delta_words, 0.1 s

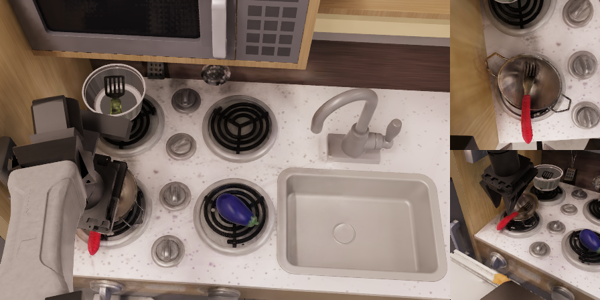R -197 776 290, -1 96 28, 98 6 -19, 39. Camera 870, 0 88 47, 100 0 0

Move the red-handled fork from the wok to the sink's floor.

R down 2 near 2 tipnear 1
